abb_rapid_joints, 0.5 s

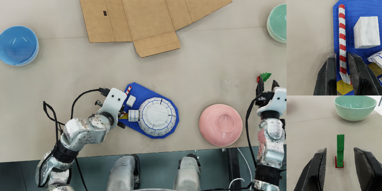R joints -3 -41 -17 7 42 16 5, 335 -373 62, 94 -21 -26, -22 -97 -2, 35. L joints -37 40 -21 -18 -82 76 40, 296 77 15, 52 -31 -79, -51 -86 0, 15. Camera 140 12 826, 22 -1 -98, -5 -100 0
T_ROB_R: MoveAbsJ [-3.2,-41.0,-16.9,7.1,42.0,16.3,4.6], vmax, fine, tool0;
T_ROB_R: g_MoveTo 35.4;
T_ROB_L: MoveAbsJ [-36.8,40.4,-21.1,-18.2,-82.3,75.8,39.6], vmax, fine, tool0;
T_ROB_L: g_MoveTo 15.3;

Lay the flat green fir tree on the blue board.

T_ROB_R: MoveAbsJ [-9.3,-41.5,-14.4,16.9,39.2,12.9,8.8], vmax, fine, tool0;
T_ROB_R: g_MoveTo 34.4;
T_ROB_L: g_MoveTo 14.7;
